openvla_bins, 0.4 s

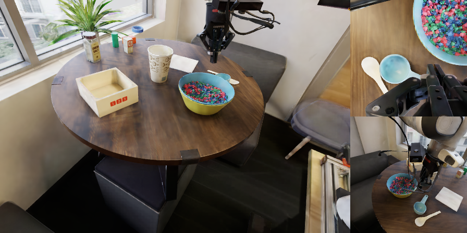R 130 -194 643, 0 87 49, -95 15 -28, 5. Camera 392, 10 -73 -67

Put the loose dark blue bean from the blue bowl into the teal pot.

153 125 153 125 145 145 1
